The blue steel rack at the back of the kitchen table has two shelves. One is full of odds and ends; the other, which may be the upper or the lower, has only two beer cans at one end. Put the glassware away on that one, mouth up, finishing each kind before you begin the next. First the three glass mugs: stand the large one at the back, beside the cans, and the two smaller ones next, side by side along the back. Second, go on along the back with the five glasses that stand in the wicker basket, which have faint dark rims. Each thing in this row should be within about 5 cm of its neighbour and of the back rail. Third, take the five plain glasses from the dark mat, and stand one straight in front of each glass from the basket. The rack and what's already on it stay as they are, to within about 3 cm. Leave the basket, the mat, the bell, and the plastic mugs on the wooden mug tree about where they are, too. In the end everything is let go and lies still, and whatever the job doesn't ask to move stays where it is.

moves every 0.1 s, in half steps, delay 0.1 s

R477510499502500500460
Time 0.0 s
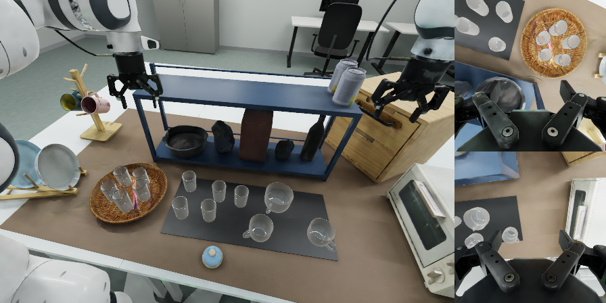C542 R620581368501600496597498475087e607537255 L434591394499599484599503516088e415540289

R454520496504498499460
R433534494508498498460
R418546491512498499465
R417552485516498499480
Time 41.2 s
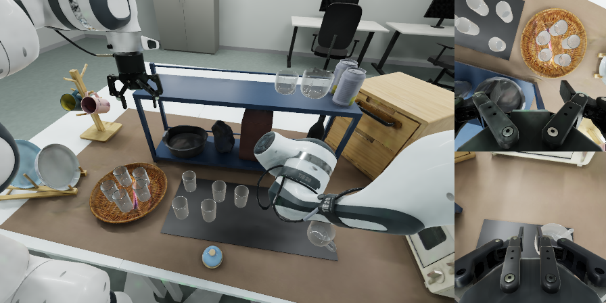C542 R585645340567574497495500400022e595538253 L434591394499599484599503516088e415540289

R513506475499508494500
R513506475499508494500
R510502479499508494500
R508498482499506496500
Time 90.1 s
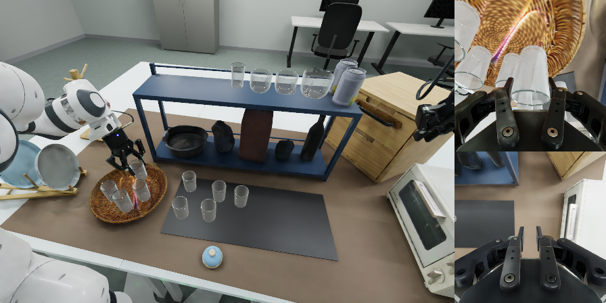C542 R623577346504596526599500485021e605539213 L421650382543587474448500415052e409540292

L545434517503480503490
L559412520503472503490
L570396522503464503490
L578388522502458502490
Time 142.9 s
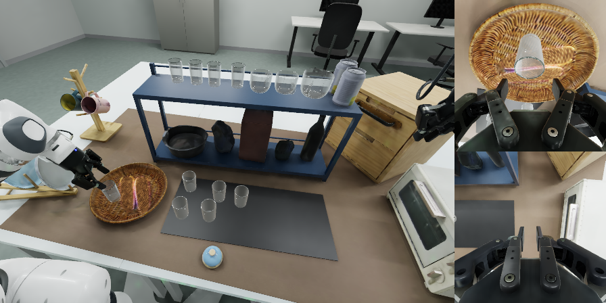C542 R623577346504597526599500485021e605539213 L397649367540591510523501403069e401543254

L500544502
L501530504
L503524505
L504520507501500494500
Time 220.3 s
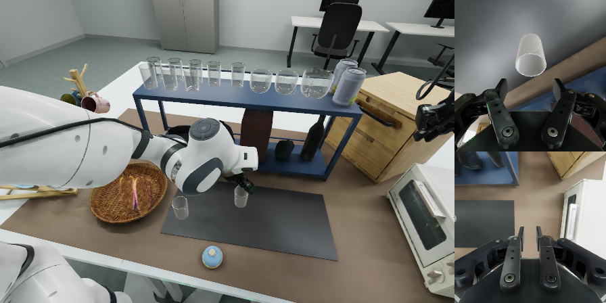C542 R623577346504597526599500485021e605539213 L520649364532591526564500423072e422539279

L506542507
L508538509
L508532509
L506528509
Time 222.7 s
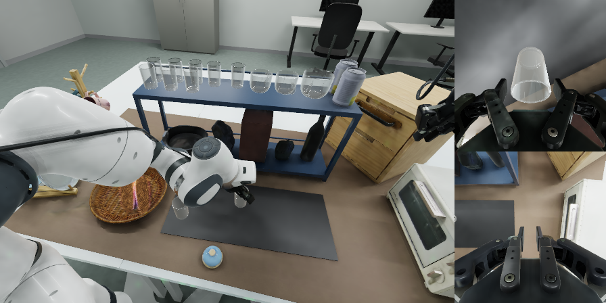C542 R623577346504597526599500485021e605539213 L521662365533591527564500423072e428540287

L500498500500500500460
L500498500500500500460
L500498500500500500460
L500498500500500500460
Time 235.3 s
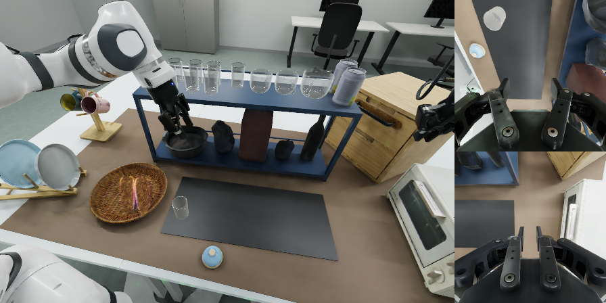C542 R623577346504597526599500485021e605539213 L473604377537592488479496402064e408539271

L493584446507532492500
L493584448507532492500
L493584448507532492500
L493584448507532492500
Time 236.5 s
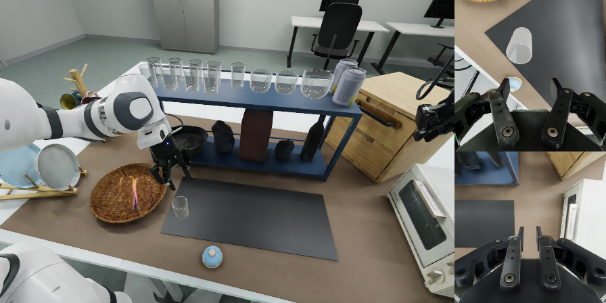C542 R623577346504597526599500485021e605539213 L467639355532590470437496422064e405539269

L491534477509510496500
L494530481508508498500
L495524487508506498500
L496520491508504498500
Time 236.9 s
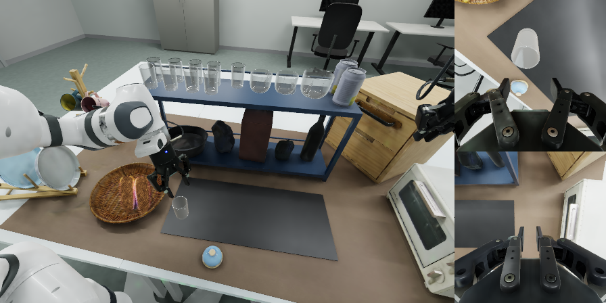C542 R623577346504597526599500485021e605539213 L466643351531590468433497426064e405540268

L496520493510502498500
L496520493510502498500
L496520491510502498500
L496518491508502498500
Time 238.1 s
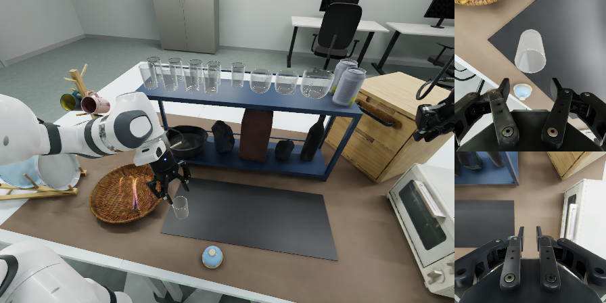C542 R623577346504597526599500485021e605539213 L466647349531590470431499427064e403540266

hold
hold
hold
hold
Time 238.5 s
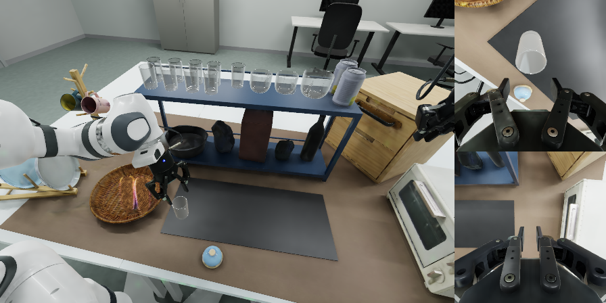C542 R623577346504597526599500485021e605539213 L465647349531591472431501427064e402540265

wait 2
L502514502498498500508
L502528502498498500508
L503548503498498500508
L503558503
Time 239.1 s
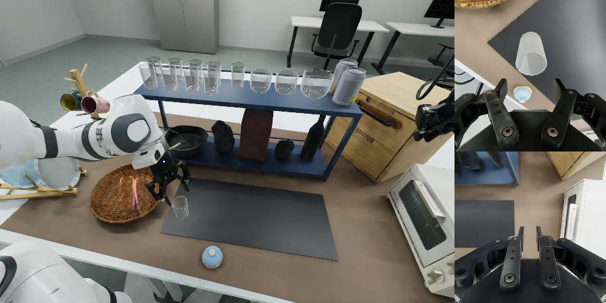C542 R623577346504597526599500485021e605539213 L465649349531591473432501427072e402540266

L505550503
L507546503
L509540504
L509536504497502495500
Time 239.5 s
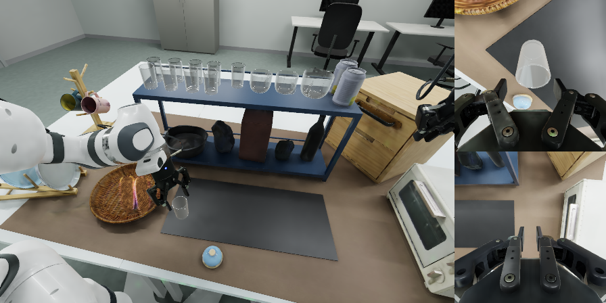C542 R623577346504597526599500485021e605539213 L464656349529592473433499426072e404540269

L509534502497504495500
L509530502497504495500
L509528504499502494500
L511520504498502492500
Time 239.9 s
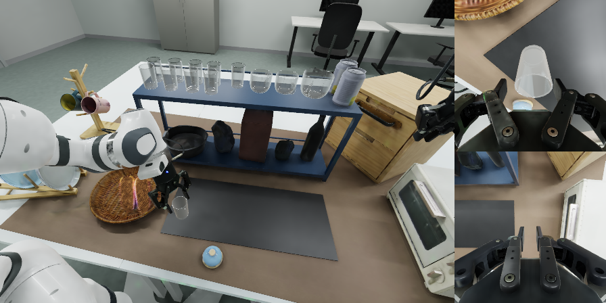C542 R623577346504597526599500485021e605539213 L464660349528592472432499426072e405539271

L511520502498502492500
L511520502498502492500
L509518502499502494500
L509514502499502494500
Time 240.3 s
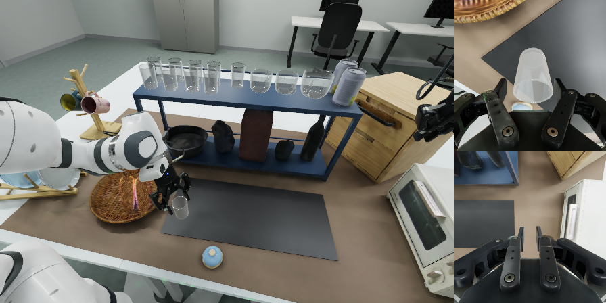C542 R623577346504597526599500485021e605539213 L464662349529592473433499426072e406539272

L509510502497502495500
L509506502496502493500
L509506502498502492500
L511504504498502492500
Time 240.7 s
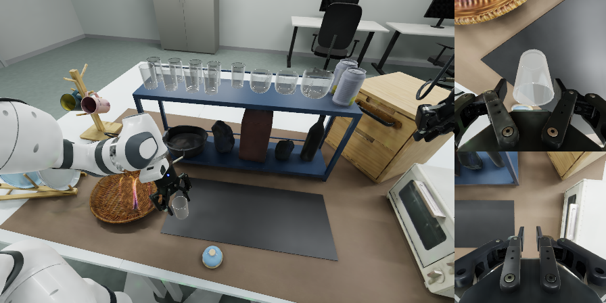C542 R623577346504597526599500485021e605539213 L465663349529591472433499426072e406539273

L507504503
L505504503
L503502503
L501500504
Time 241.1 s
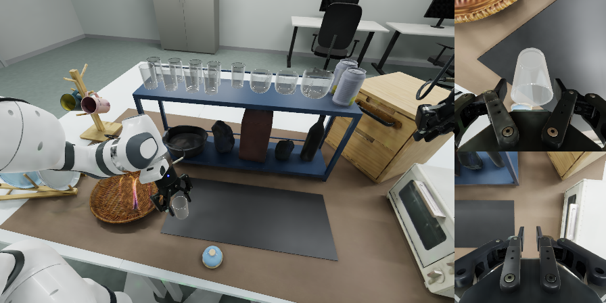C542 R623577346504597526599500485021e605539213 L466664349531591471432500427072e407539274

L501498504
L501496504
L501496504
L500496502
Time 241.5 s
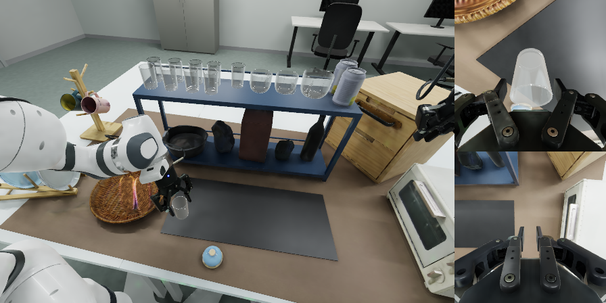C542 R623577346504597526599500485021e605539213 L466664349532591472432501427072e407539274

L498498502
hold
hold
hold
L498500498498500502460
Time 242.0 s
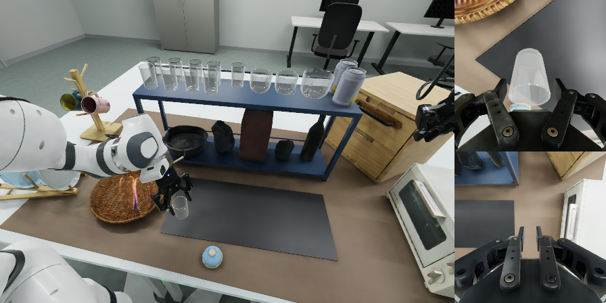C542 R623577346504597526599500485021e605539213 L466663349532591472432501427072e407539274

L498500498498500502460
L498500498498500502460
L498500498498500500460
L497500497498500500460
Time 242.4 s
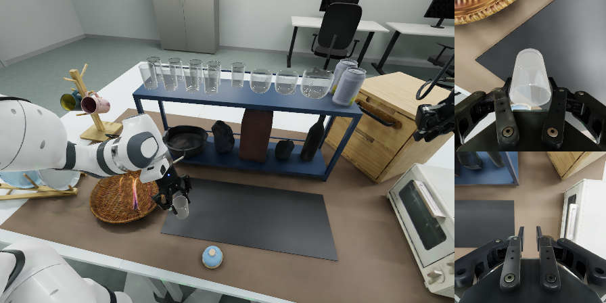C542 R623577346504597526599500485021e605539213 L466664349532591472432501427054e407539275

L497500497498500500460
L497500497498500500460
hold
hold
hold
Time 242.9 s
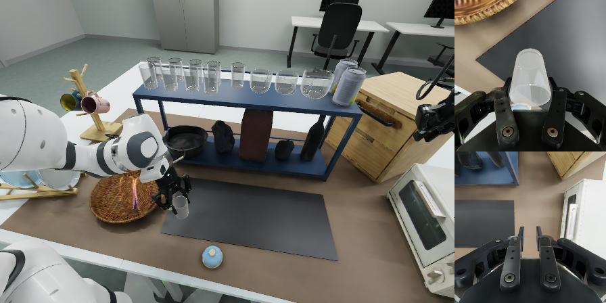C542 R623577346504597526599500485021e605539213 L466663349532590471432501427054e407539275

hold
L500484498
L500468498
L500442500
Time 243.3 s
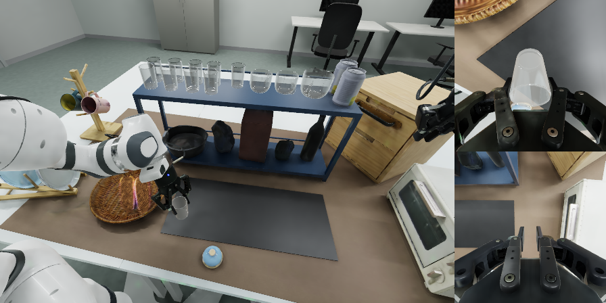C542 R623577346504597526599500485021e605539213 L466663349532590470432499427054e407539274

L500420502
L500430502
L498448500507498503490
L497470497505498503490
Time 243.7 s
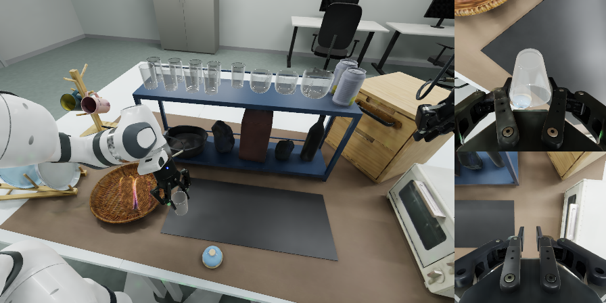C542 R623577346504597526599500485021e605539213 L466655350532590470431500427054e406539272

L497484495
L497488497
L497490497
L500490498
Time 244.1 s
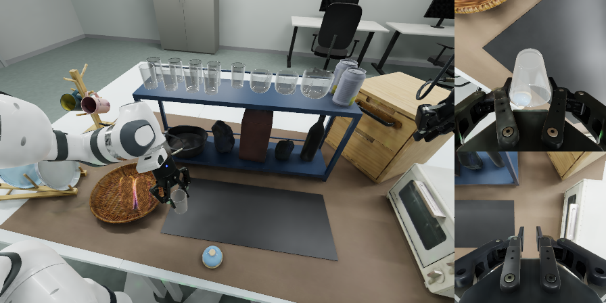C542 R623577346504597526599500485021e605539213 L466654349531590470431499427054e405539270

L500492498
L499494496
L497500497
L497502497
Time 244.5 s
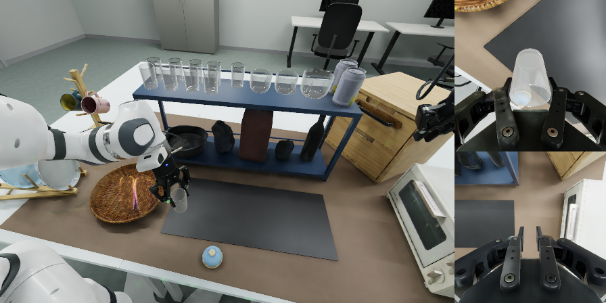C542 R623577346504597526599500485021e605539213 L466652349531591471432500427054e404540269

L499506496
L500506498
hold
hold
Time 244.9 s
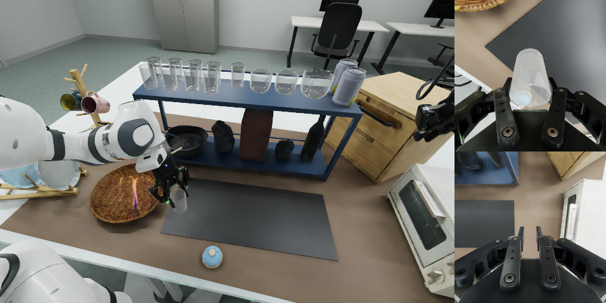C542 R623577346504597526599500485021e605539213 L465653349531591471432499427054e404540268

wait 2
L509482514502496500490
L518464525502492500490
L529438541502482500490
L538416553502474500490
L546402560500466500490
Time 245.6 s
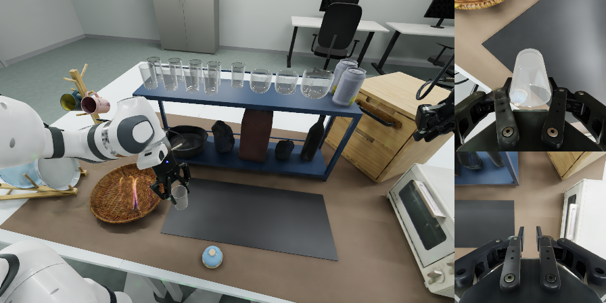C542 R623577346504597526599500485021e605539213 L468648353532591475437501422054e404540268

L548394561498462498490
L550392561496458499490
L552394561495456497490
L554394560495456497490
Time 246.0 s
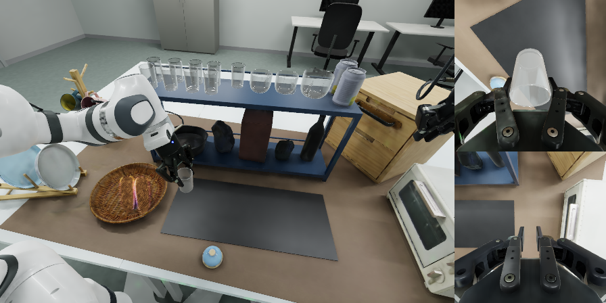C542 R623577346504597526599500485021e605539213 L473633362535592483454502411054e404540266

L556394560495454497490
L556392560493454497490
L558392559493454497490
L558392561493456497490
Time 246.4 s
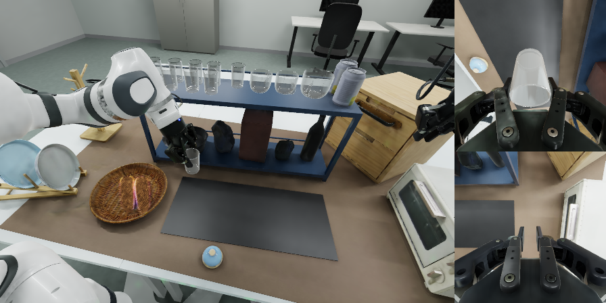C542 R623577346504597526599500485021e605539213 L479617370538592493476503403054e405540266

L559394565493456497490
L558396569493456497490
L558398571491456498490
L557402574491456498490
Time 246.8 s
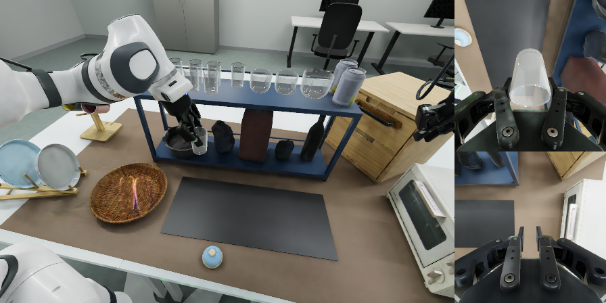C542 R623577346504597526599500485021e605539213 L486601377541591503499503400054e408539267

L555402576492456500490
L553410577494458501490
L553418577494460501490
L553428577494462501490
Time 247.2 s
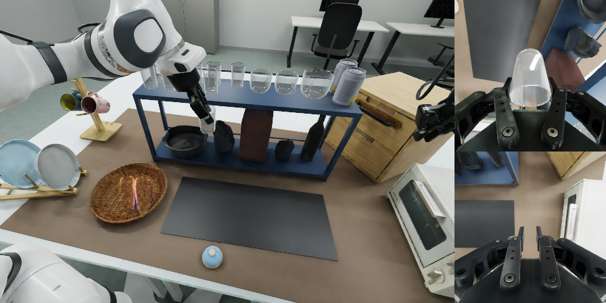C542 R623577346504597526599500485021e605539213 L493586386541591512521503402054e411539272

L552434579492464502490
L551442585492464502490
L552446591494462499490
L555454597494462499490
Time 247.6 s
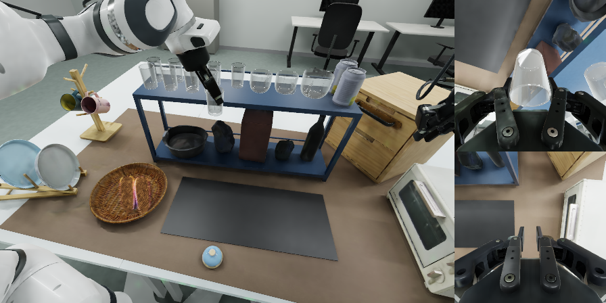C542 R623577346504597526599500485021e605539213 L498575394538590519540502408054e416539278

L558462600494462499490
L559474604494462499490
L560484610494462499490
L558496608494464499490
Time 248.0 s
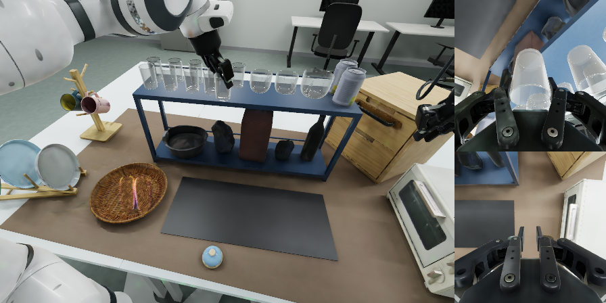C542 R623577346504597526599500485021e605539213 L505569407534590527559502419054e422540290

L554506601496468499490
L548510580496476499490
L543518567496482499490
L538520555496486499490
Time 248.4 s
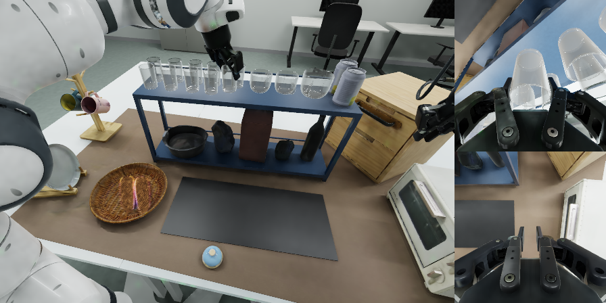C542 R623577346504597526599500485021e605539213 L509569417531590530569501427054e426542298

L536522545496488501490
L532526536496492501490
L531528528498494500490
L527530523
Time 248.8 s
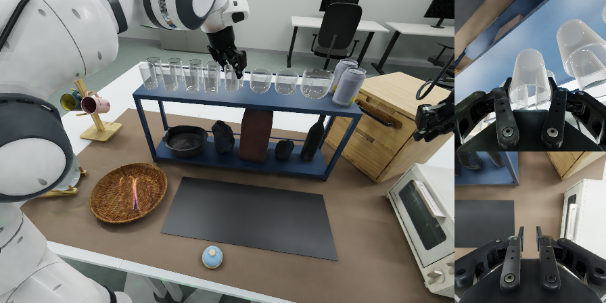C542 R623577346504597526599500485021e605539213 L510571421529590531572501431054e428544302

L527530519
L527530519
L526530517
L524530517
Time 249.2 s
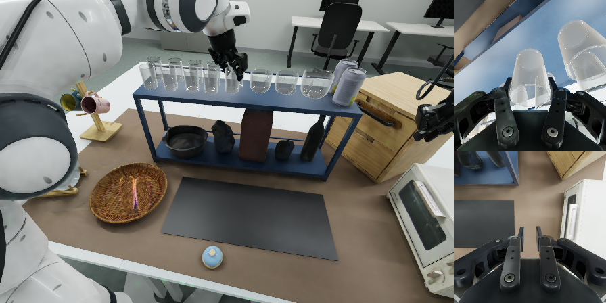C542 R623577346504597526599500485021e605539213 L510573421528591531573500432054e429544303

L524528517
L524524515
L521522514
L521520514
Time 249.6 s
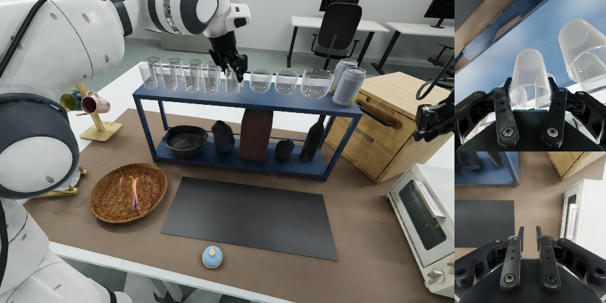C542 R623577346504597526599500485021e605539213 L511574422528591531573500432054e429545303

L521520514
L519520512
L514514509
L505506505
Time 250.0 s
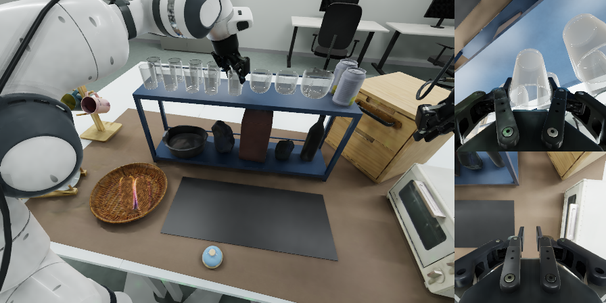C542 R623577346504597526599500485021e605539213 L514577423529591531573500431054e430545304

hold
L496498501
L496498499
hold
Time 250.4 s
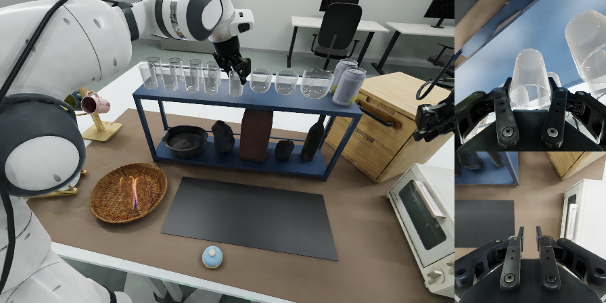C542 R623577346504597526599500485021e605539213 L514577424529590531573500432054e430545305

hold
hold
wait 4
L500498498498500500514
L498498498498500500511
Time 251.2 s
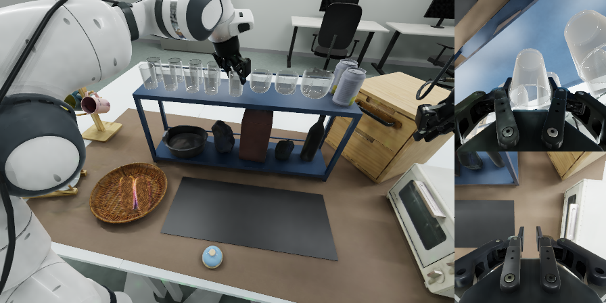C542 R623577346504597526599500485021e605539213 L514577424529590531573500432054e430545305

L498498498498500500511
L498498498498500500508
hold
L499502496
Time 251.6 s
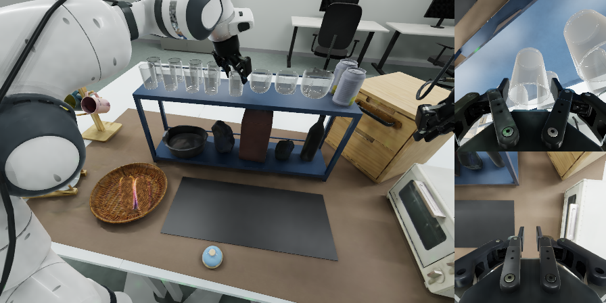C542 R623577346504597526599500485021e605539213 L514576424529590531573500432065e430545305

hold
hold
hold
hold
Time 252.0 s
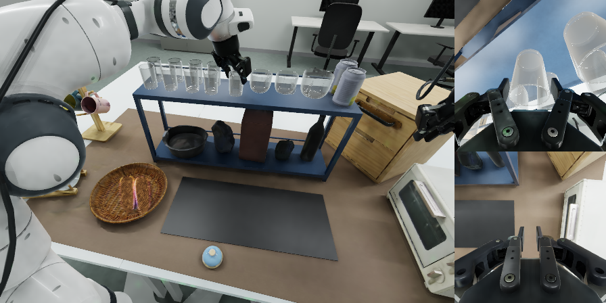C542 R623577346504597526599500485021e605539213 L513577423529591531573500432065e430545305

hold
L497486497
L492470491
L482450483
L475436477
L456438466498494500500
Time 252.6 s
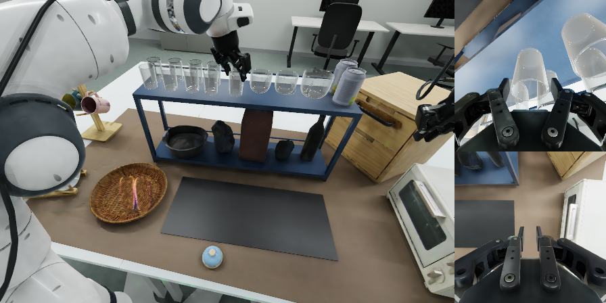C542 R623577346504597526599500485021e605539213 L512571422528591531573500432065e430545304

L440444458498490500500
L424462453497486503500
L413478449497484503500
L407496446497482503500
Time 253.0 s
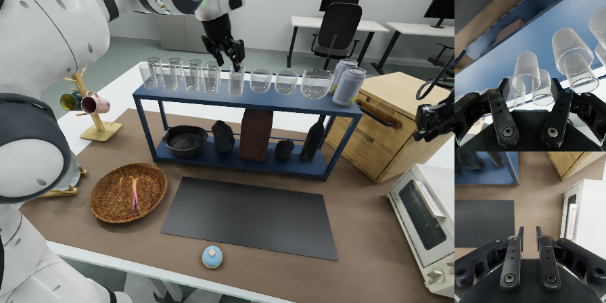C542 R623577346504597526599500485021e605539213 L504563416526591531577500436065e427543299

L402508443497480505500
L400518442497478505500
L397522440495478505500
L397528440497478505500
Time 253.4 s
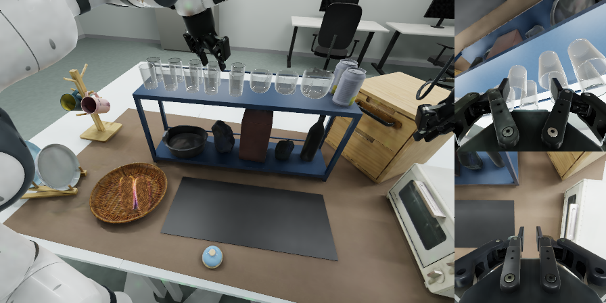C542 R623577346504597526599500485021e605539213 L491562410522593531583499444065e421540290

L396530443497480507500
L398534444497480507500
L398536444497480505500
L400540446497480505500
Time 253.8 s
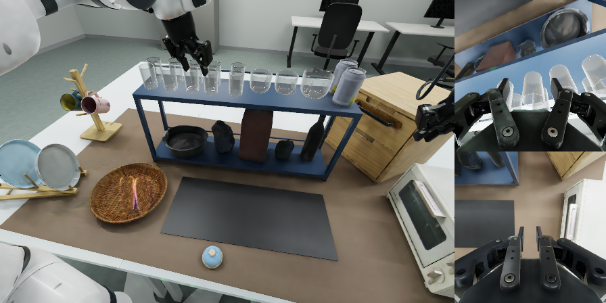C542 R623577346504597526599500485021e605539213 L478564403517594530588499453065e416539281

L400542446497480505500
L401542448497480505500
L401542448497480505500
L401542450497478505500
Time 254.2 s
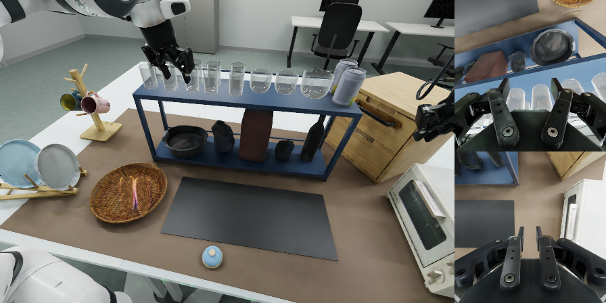C542 R623577346504597526599500485021e605539213 L464568397513595528592498462065e412539272

L401540450499478504500
L402540451499478504500
L404538451497478505500
L430530462499484504500
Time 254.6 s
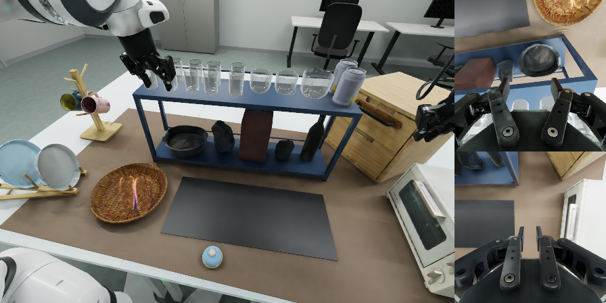C542 R623577346504597526599500485021e605539213 L450572392509596527596499472065e409540264

L438528466499484504500
L445526471499486504500
L443526473499486504500
L452522477501490504500
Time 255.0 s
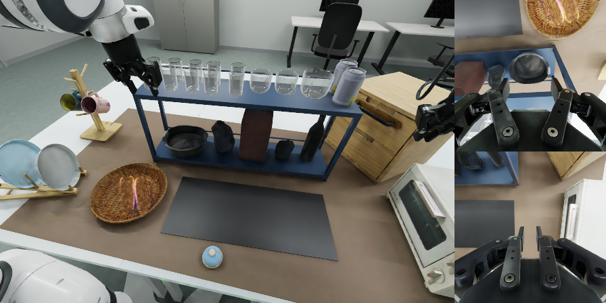C542 R623577346504597526599500485021e605539213 L442574388506596525598499480065e407541259

L457518481501492504500
L463516481503496503500
L468514484503496503500
L470514486
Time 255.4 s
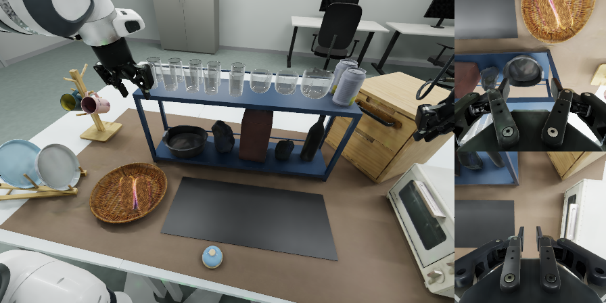C542 R623577346504597526599500485021e605539213 L438575386505597525599499483065e406541257

L470514486
L471514488501498504500
L471514488
L475514489
